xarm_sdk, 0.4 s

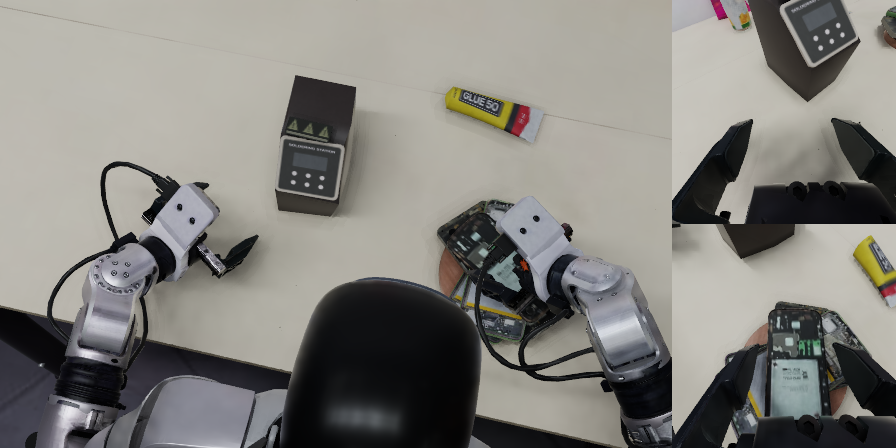R 289 -93 58, 39 58 -72, 84 -55 1, 75. L 268 224 44, 76 -43 -48, -54 -83 -12, 83. Camera -68 12 955, 36 9 -93, 23 -97 0
right.set_servo_cartesian([289.1, -93.2, 57.7, 179.4, -44.2, 57.3])
right.set_gripper_position(770)
left.set_servo_cartesian([267.9, 224.5, 44.4, -166.4, -60.5, -45.0])
left.set_gripper_position(850)

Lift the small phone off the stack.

right.set_servo_cartesian([290.3, -94.5, 46.8, 179.3, -44.0, 57.3])
right.set_gripper_position(769)
